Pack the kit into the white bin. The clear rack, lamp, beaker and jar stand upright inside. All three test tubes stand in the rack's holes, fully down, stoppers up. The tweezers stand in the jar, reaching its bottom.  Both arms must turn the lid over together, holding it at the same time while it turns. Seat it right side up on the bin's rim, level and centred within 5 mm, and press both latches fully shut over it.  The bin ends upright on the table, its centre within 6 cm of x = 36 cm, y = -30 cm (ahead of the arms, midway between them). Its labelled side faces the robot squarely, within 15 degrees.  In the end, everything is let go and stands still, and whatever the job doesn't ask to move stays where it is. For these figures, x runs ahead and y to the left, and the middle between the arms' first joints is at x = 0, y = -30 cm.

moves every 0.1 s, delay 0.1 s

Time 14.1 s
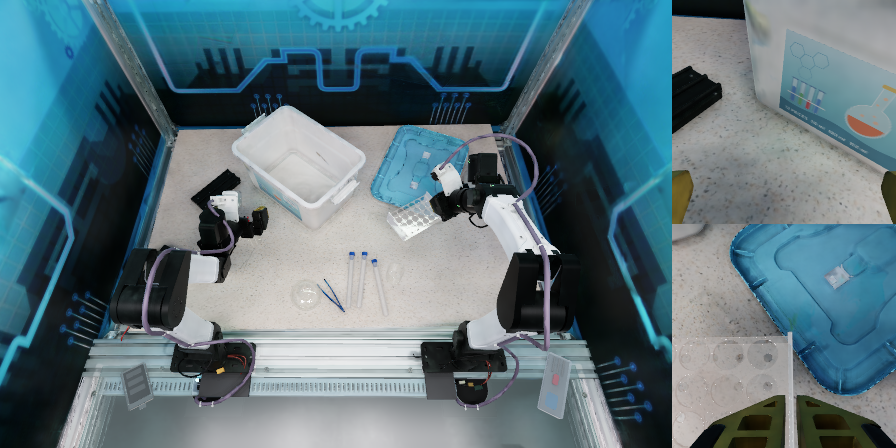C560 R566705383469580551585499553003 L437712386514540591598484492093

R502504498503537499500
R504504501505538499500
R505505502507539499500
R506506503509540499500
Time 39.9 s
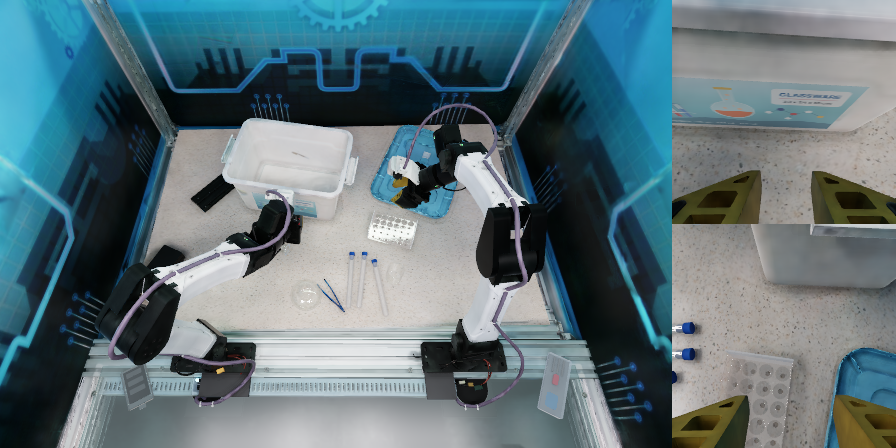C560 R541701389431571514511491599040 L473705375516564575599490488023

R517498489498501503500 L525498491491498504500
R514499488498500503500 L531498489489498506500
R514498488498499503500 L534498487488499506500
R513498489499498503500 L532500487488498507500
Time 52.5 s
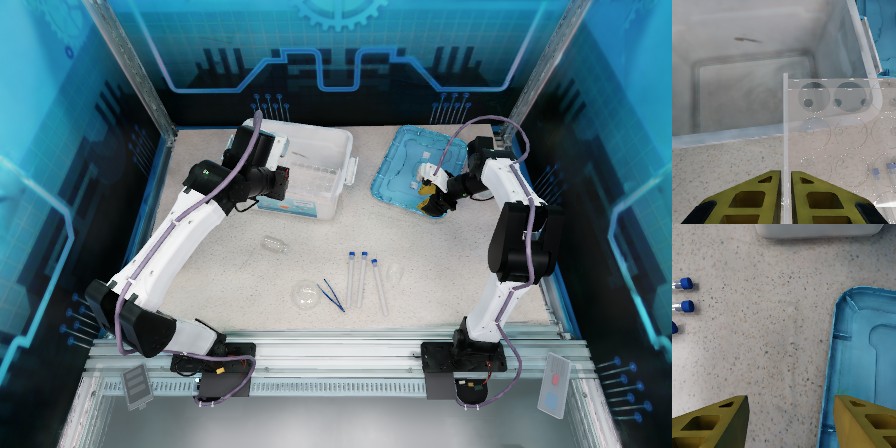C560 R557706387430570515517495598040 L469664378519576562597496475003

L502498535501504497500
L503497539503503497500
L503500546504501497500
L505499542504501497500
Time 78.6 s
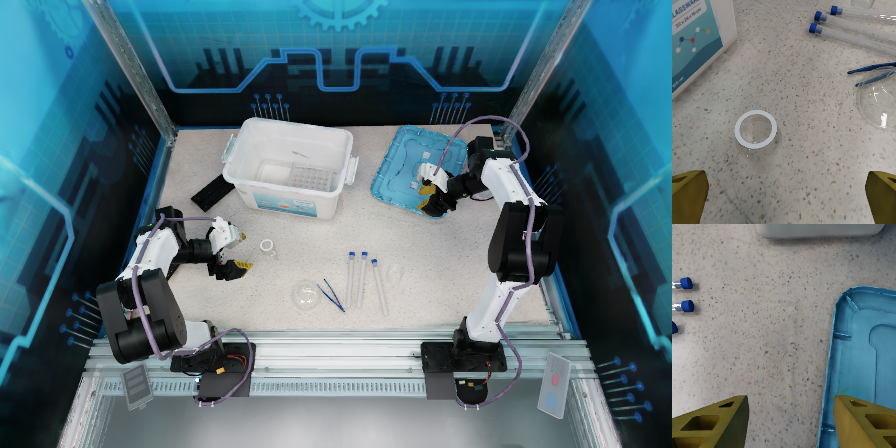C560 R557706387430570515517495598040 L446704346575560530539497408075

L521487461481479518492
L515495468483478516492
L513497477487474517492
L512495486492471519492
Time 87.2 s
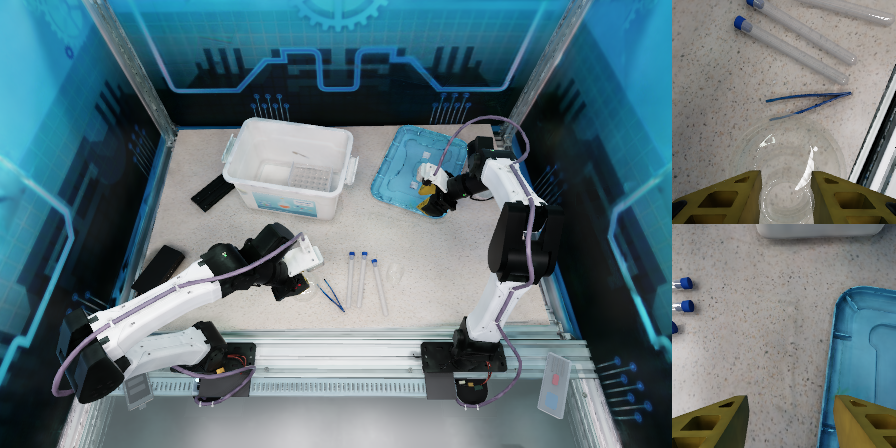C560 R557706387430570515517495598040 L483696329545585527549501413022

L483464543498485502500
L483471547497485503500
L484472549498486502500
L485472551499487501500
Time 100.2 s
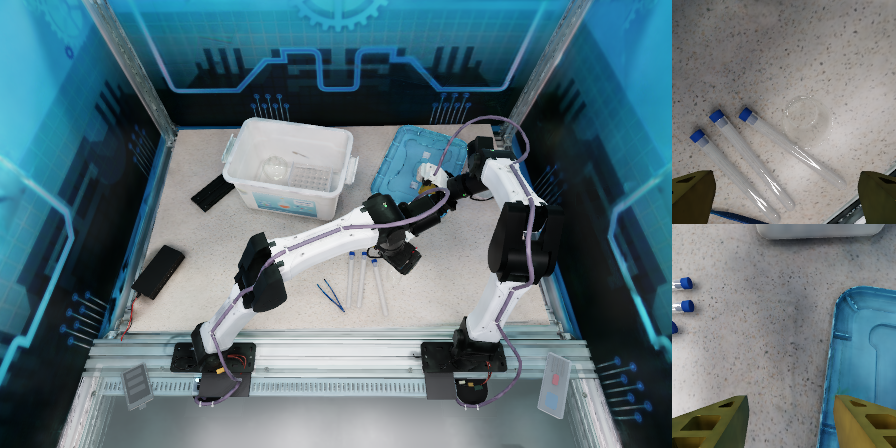C560 R557706387430570515517495598040 L538700345514597521575503434070

L513518492497502500500
L512516492497502499500
L507516492497501501500
L503518491496501503500
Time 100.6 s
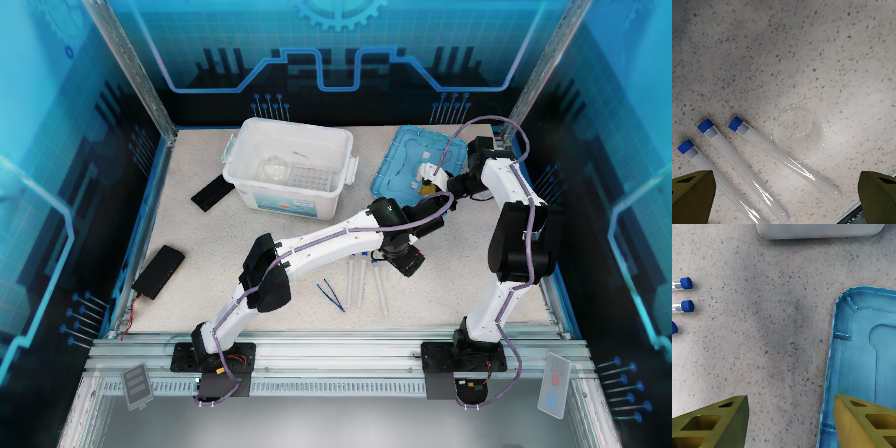C560 R557706387430570515517495598040 L541703345516597521575502434070

L499522489496501505500
L497524489495501506500
L496525489495501506500
L497522489495501505500
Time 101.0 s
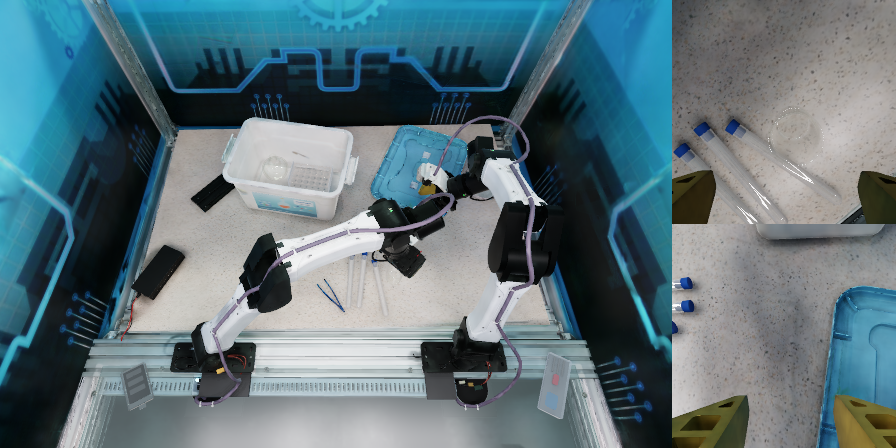C560 R557706387430570515517495598040 L541704345515597521575502434070

L497520490495501505500
L498517490496501504500
L499516490496501504500
L499516490496501504500
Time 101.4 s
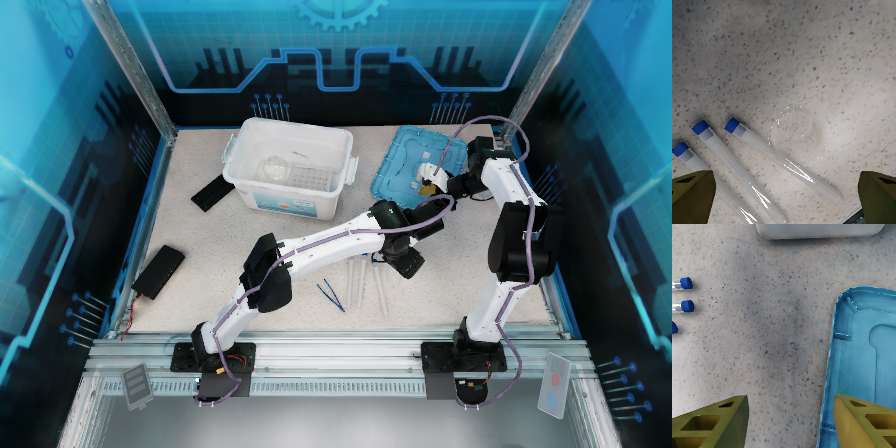C560 R557706387430570515517495598040 L541705345514597520575503434070

L498516490496501504500
L498514491496501504500
L498510493497500503500
L498505497
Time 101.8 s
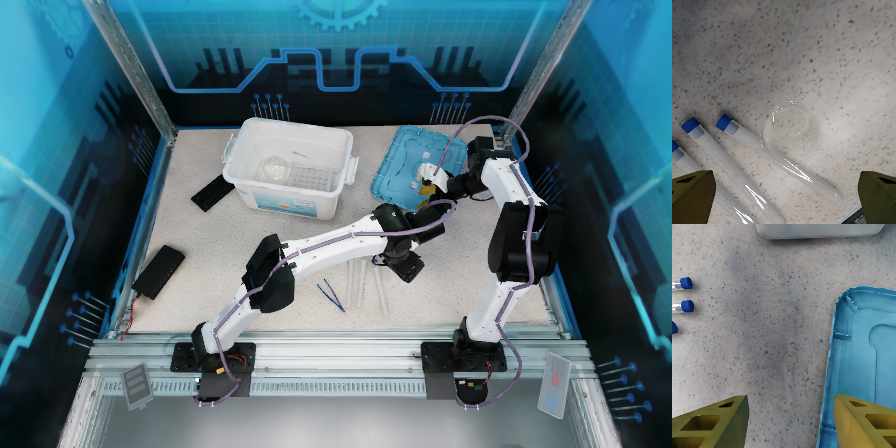C560 R557706387430570515517495598040 L541709343512598518574503433070

L497500498
L497499499
L497499500
L498499500
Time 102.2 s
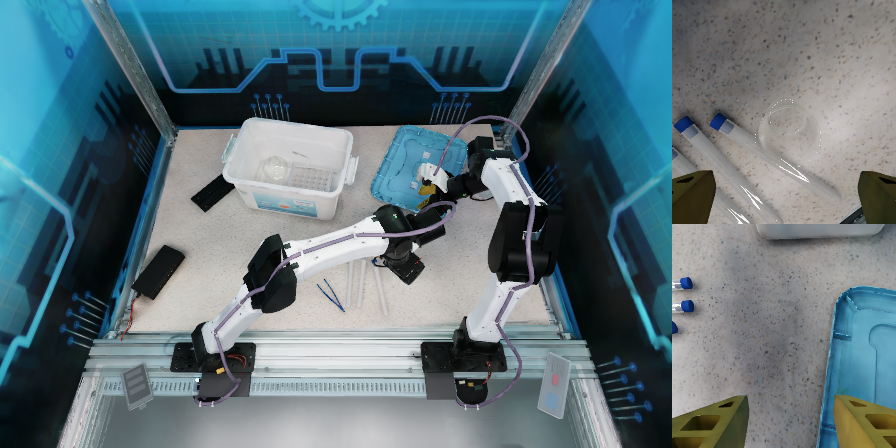C560 R557706387430570515517495598040 L541710343512598517574503433070

L498499500
L498499500
L498499500
L499499500
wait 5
L510505504502500496500
L520511509503500492500
L519522509503501493500
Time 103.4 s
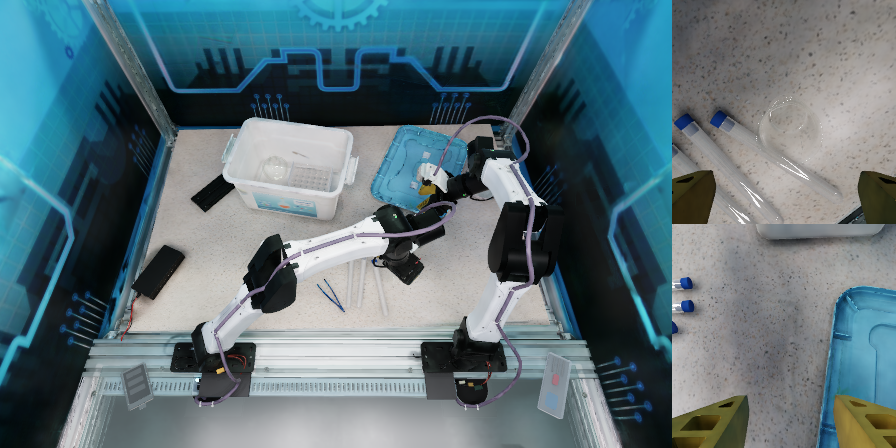C560 R557706387430570515517495598040 L541711343511598517574503433070

L519528509502501493500
L513531506501501496500
L510531505501501498500
L508526504500501499500
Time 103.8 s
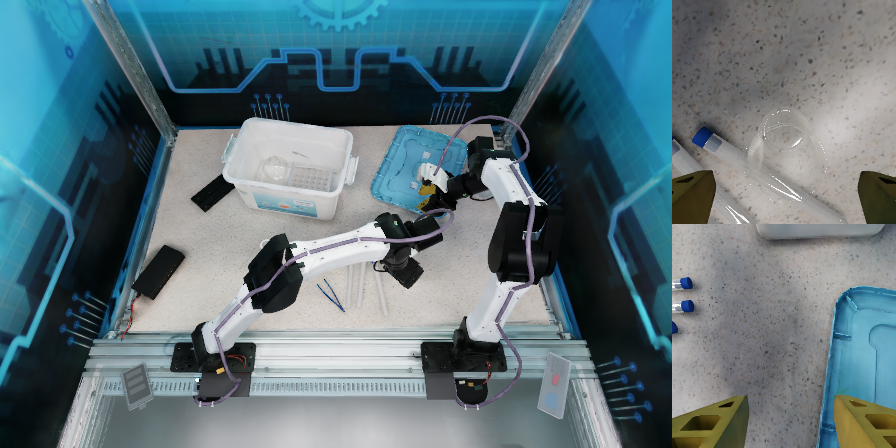C560 R557706387430570515517495598040 L542718343513598517574502433070

L505521503500501500500
L505514503
L503511502500501500500
L504508502
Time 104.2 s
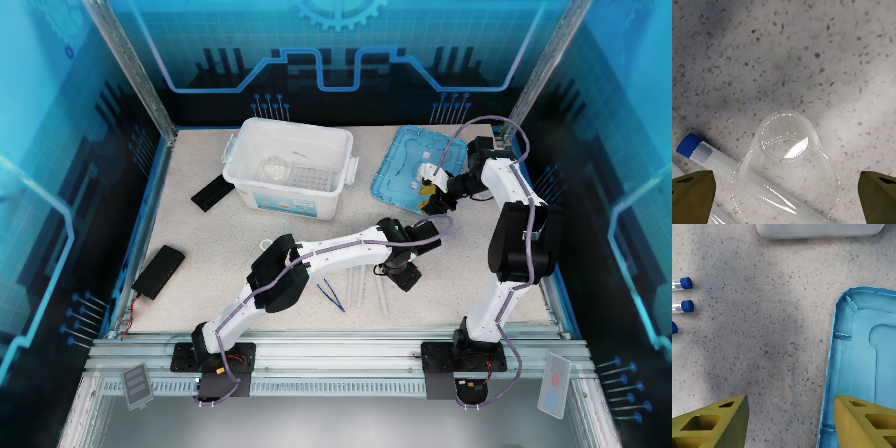C560 R557706387430570515517495598040 L542723343511598516574503433070

L504507502
L504507503500501499495
L504507502500501499495
L504507502500501499494
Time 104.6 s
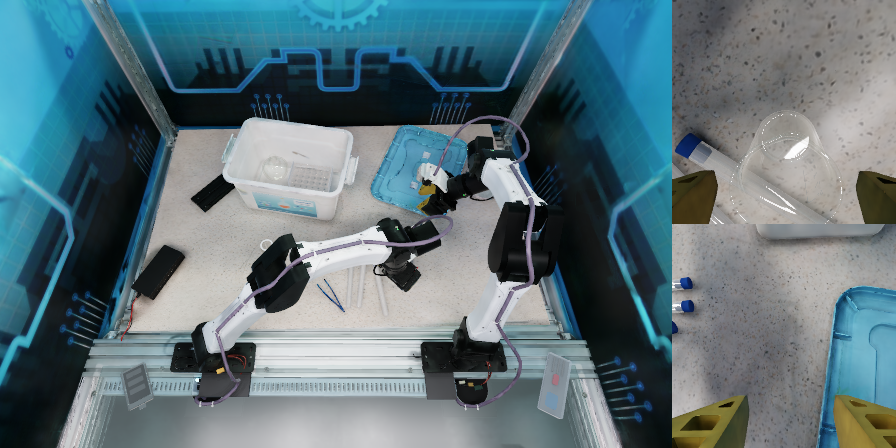C560 R557706387430570515517495598040 L542724343510598516574503433067

L504507503500501499494
L504506503500501499494
L503504502501501499494
L502501502501500499494
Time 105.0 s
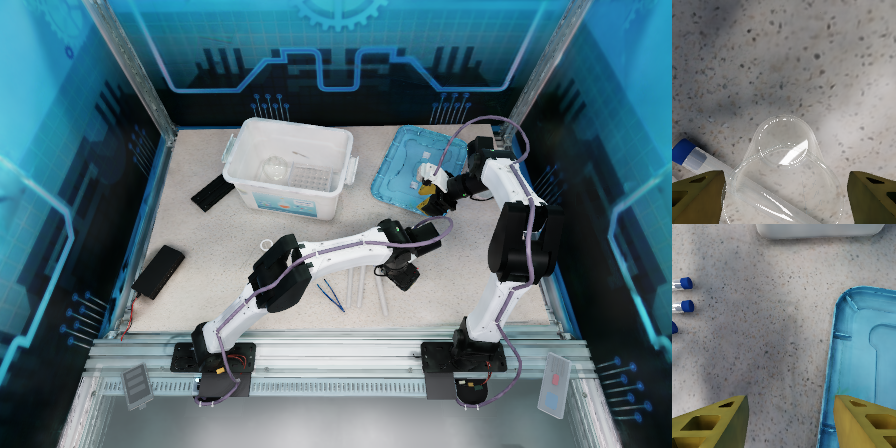C560 R557706387430570515517495598040 L543725343511598516574503433058

L501499502501500499494
L501498502501500500494
L500498501501500500494
L500498501500500500494
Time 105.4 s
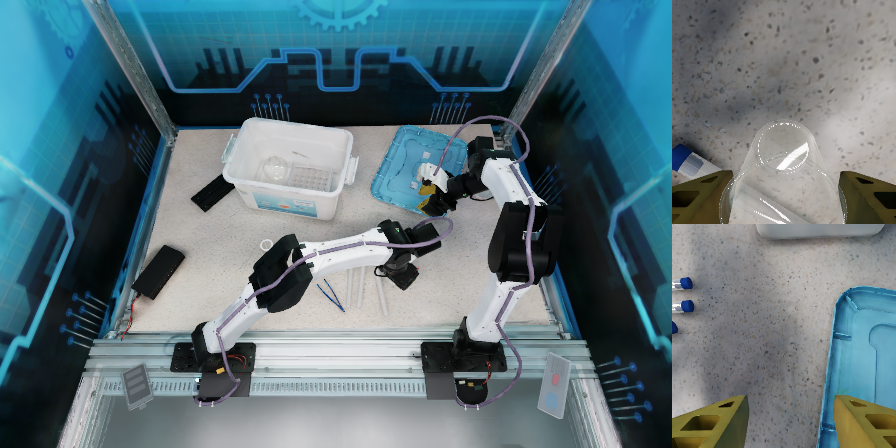C560 R557706387430570515517495598040 L543726343511598516574502433049

L500498501500500500494
L500498501500500500494
L500498501500500500495
L500498501500500500495
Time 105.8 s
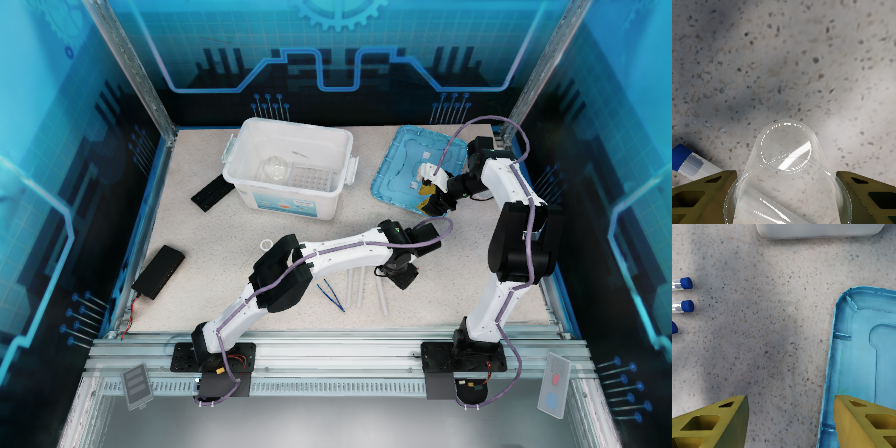C560 R557706387430570515517495598040 L543726343511598516574502433046

L496495499500500502507
L493492498499500503500
L492483498499500503500
L493475497499500503500
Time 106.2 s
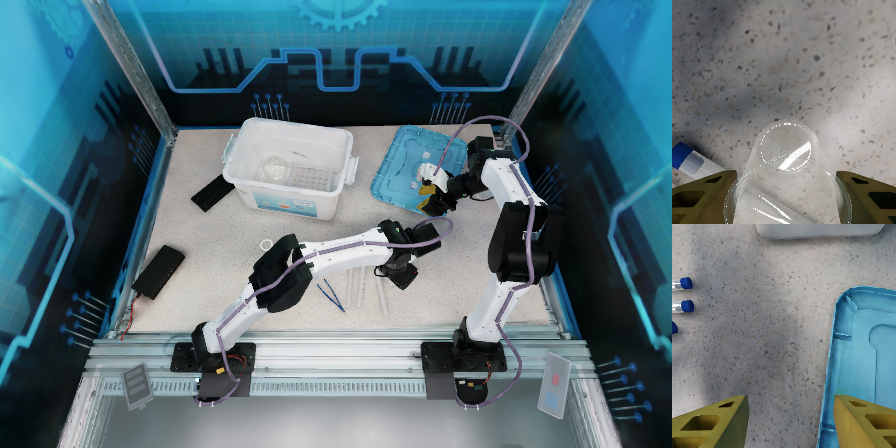C560 R557706387430570515517495598040 L542726343510598515574503433046

L496470499
L498469499500500501500
L499476500500500500500
L500483500500500499500
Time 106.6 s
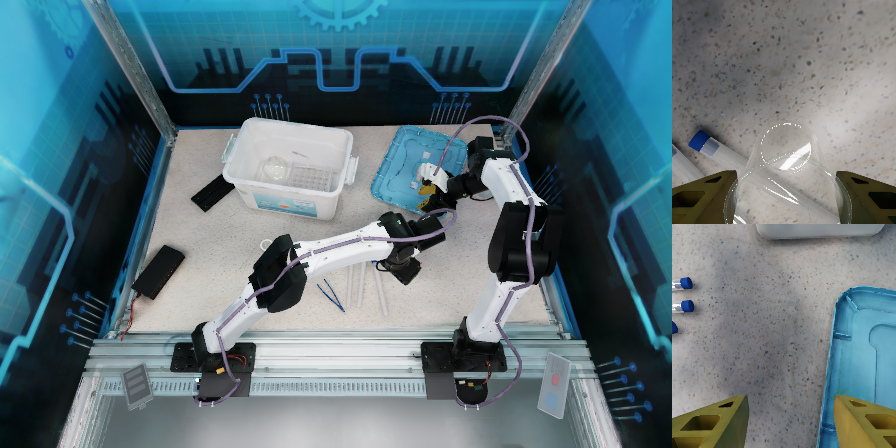C560 R557706387430570515517495598040 L543717344512598516574502433046

L499491499
L498493499
L499493500
L499493500
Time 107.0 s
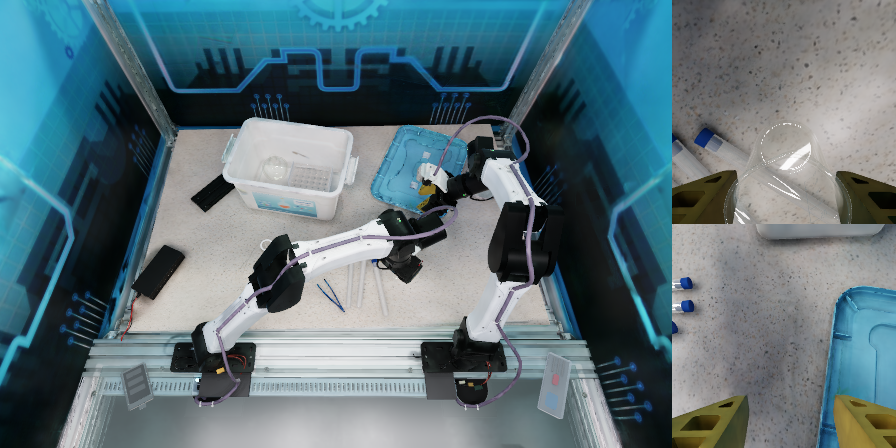C560 R557706387430570515517495598040 L543715344512598516574502433046

L499493500
L499494500
L499495500
L499496500
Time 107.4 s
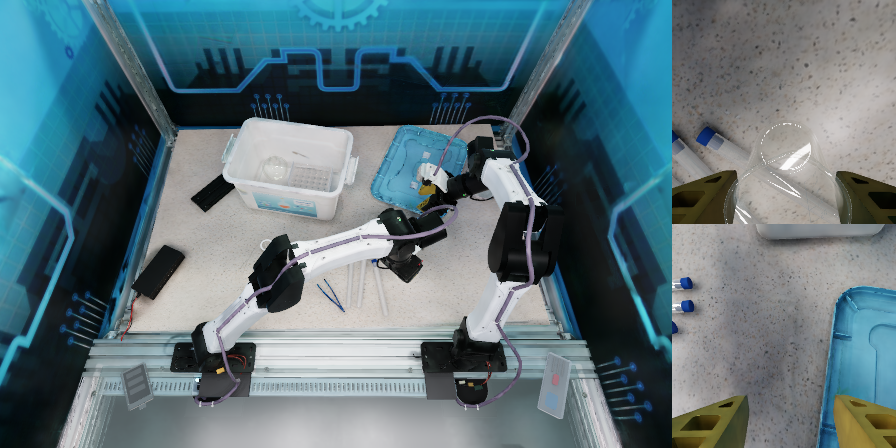C560 R557706387430570515517495598040 L543715344512598516574502433046

L499497500
hold
hold
hold
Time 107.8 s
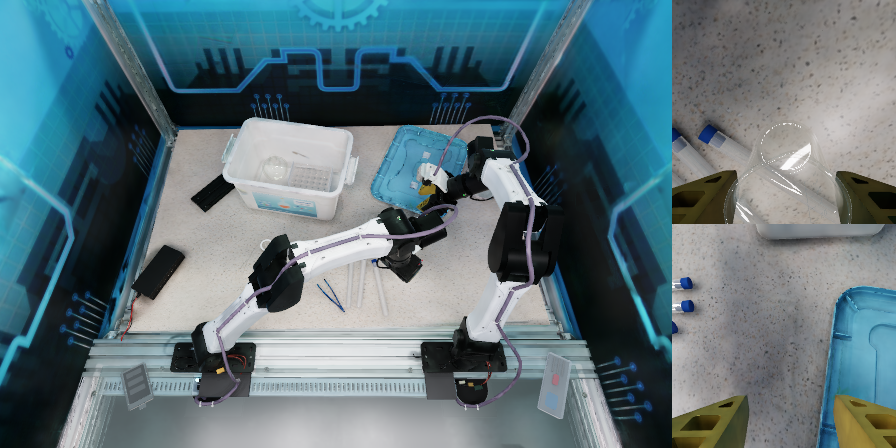C560 R557706387430570515517495598040 L543714344511598516574502433046

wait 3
L492477502501499500500
L483455505501497501500
L480436515505495495500
L479426524508493489500
L468431528508492488500
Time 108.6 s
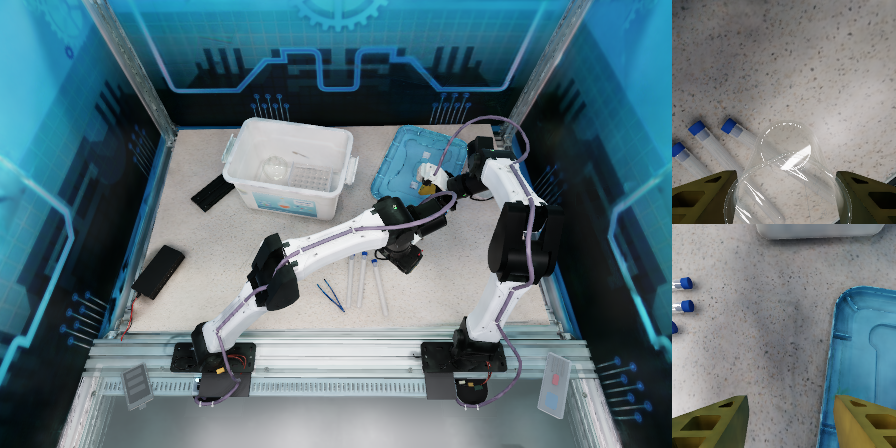C560 R557706387430570515517495598040 L541703347514597518576501435046

L463432532509491488500
L456441534508491491500
L453452535506491494500
L457469533504492498500
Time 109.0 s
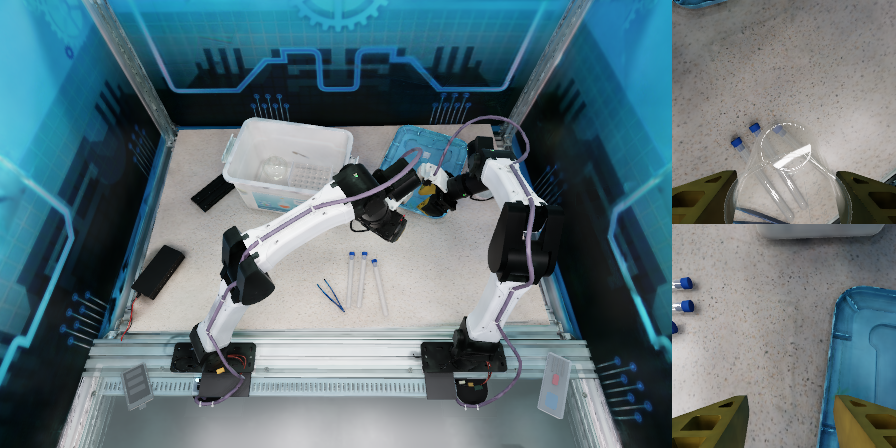C560 R557706387430570515517495598040 L529682358524593527582496443046

L462478529502493499500
L468478526502494498500
L481478516503496497500
L481479518504496496500
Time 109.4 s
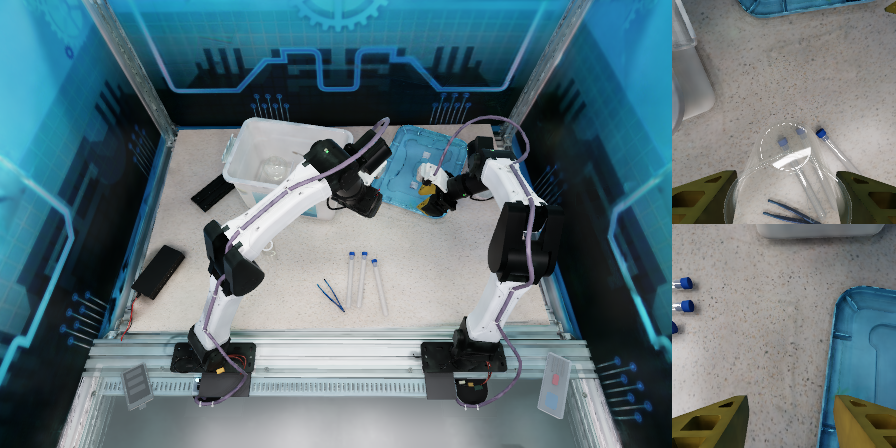C560 R557706387430570515517495598040 L516677370520593531588497452046

L480482521504495496500
L474482528504494496500
L479482523504495496500
L481484524504495496500
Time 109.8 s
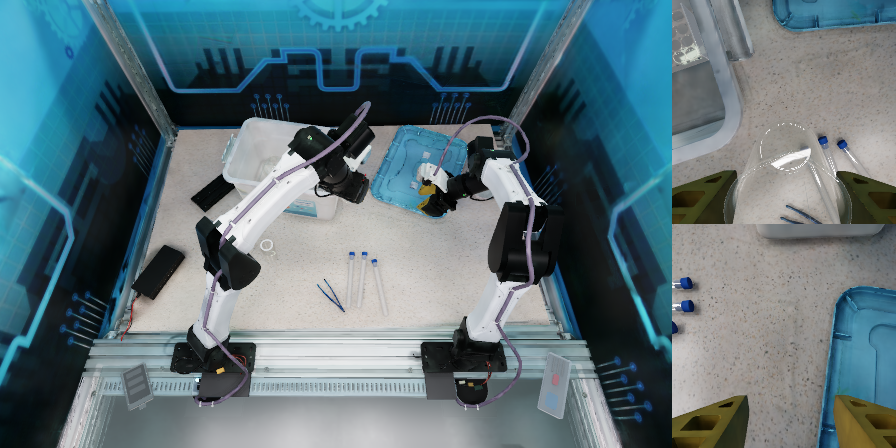C560 R557706387430570515517495598040 L508675378518592534591497459046

L483490524503495496500
L480493530503494496500
L484497527503495497500
L485504528502495498500
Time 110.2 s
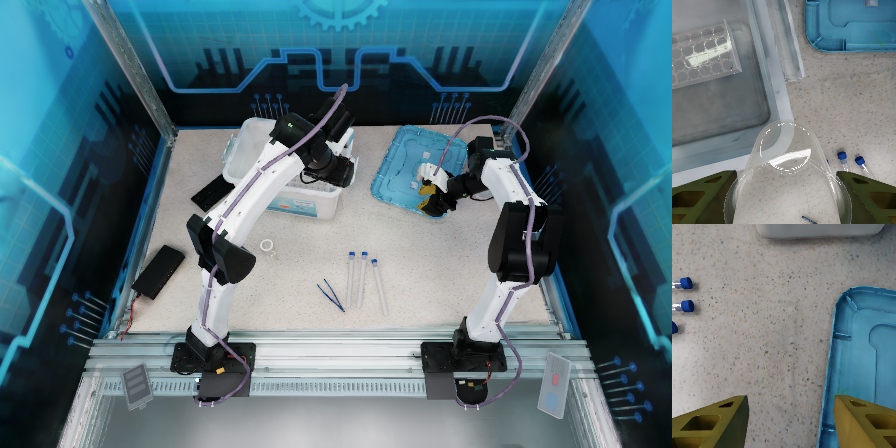C560 R557706387430570515517495598040 L499671386518591538594496466046

L487512529501495499500
L484517535501494499500
L488516532501495499500
L489520531500495499500
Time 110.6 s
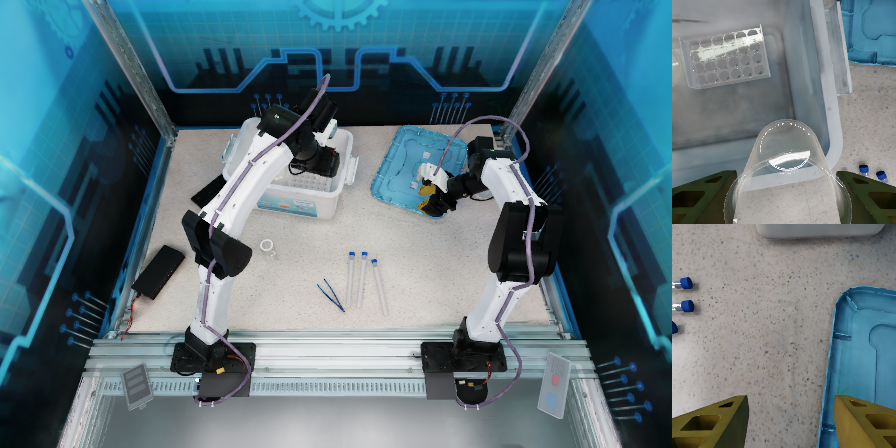C560 R557706387430570515517495598040 L491673394514591538596497473046

L489525528498495500500
L486530530497494500500
L489525526498495500500
L491527526499495500500
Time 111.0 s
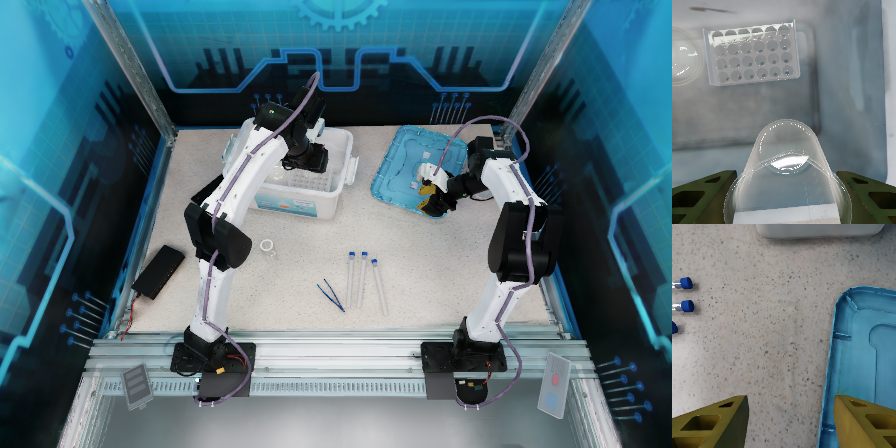C560 R557706387430570515517495598040 L484681400508594534598498480046

L493529526499495500500
L491535528498495500500
L492533524498495500500
L493536524498495500500
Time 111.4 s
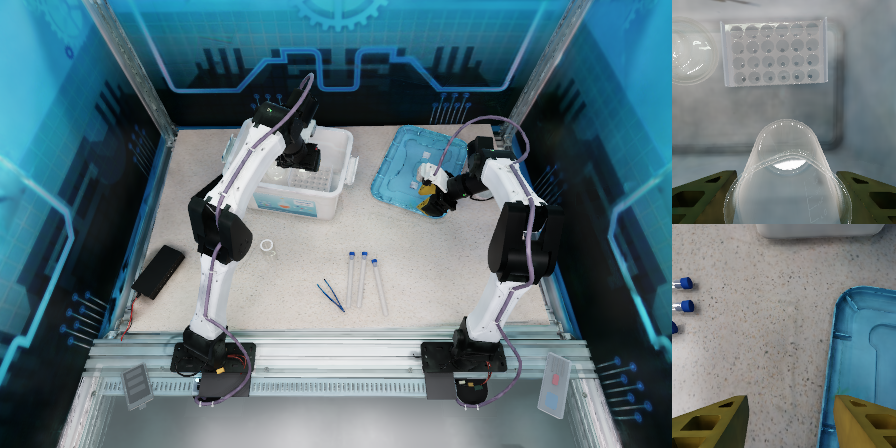C560 R557706387430570515517495598040 L479688406505595531599500486046

L495538522499496500500
L496546522498496500500
L495552518496496501500
L495553514495497501500
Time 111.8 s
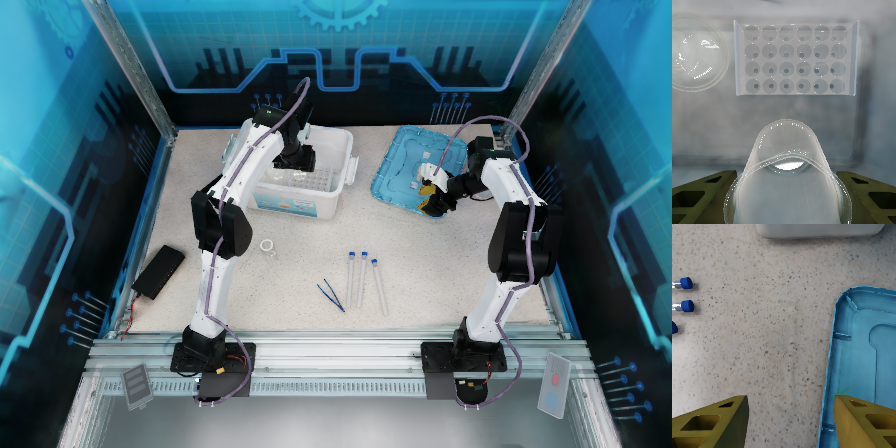C560 R557706387430570515517495598040 L475697411502596529599501490046

L498545510497497500500
L500537507498498500500
L502532507
L504529508
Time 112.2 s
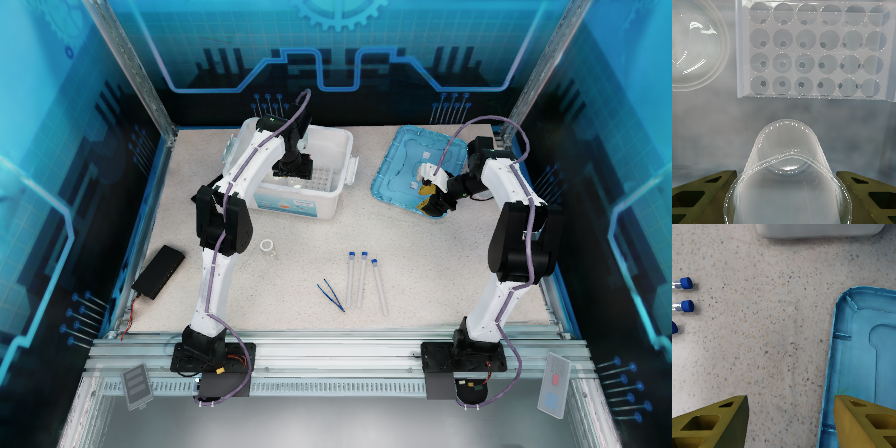C560 R557706387430570515517495598040 L473708412500597524600502492046

L503531508
L503531507
L502531505500499499500
L501531503499499500500
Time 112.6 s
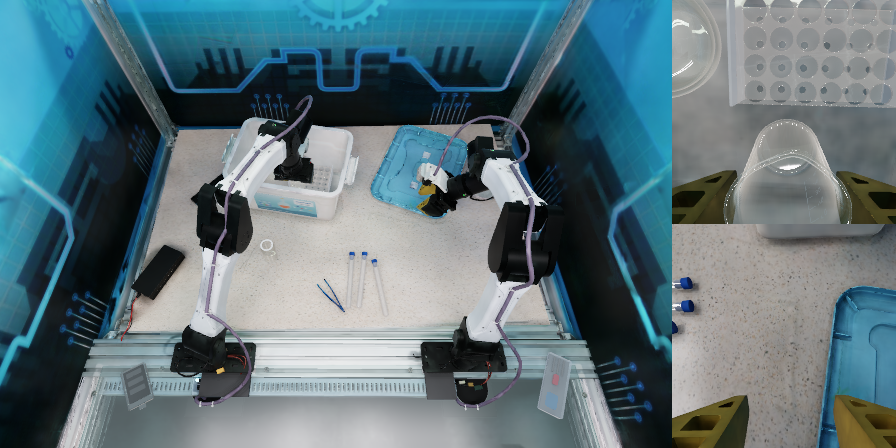C560 R557706387430570515517495598040 L473713413500597524600502492046

L501526502
L501522501498499500500
L500522499
L500520499
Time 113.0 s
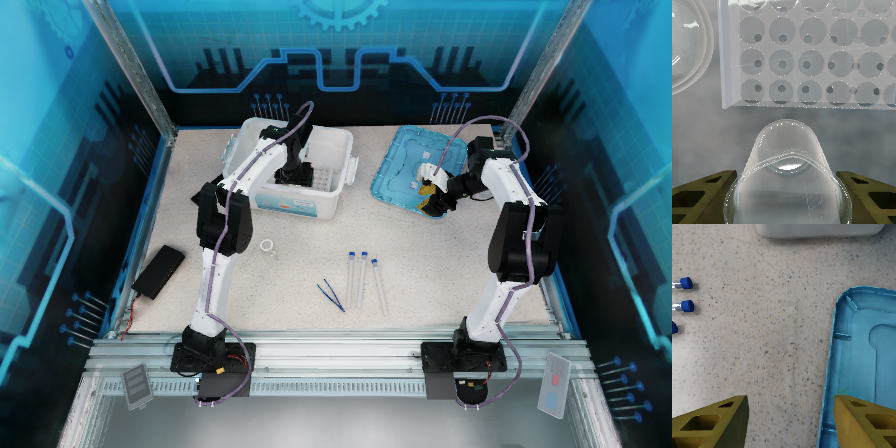C560 R557706387430570515517495598040 L473717413500597523600502492046

L500521498
L500520499498499500500
L500518500
L501517501
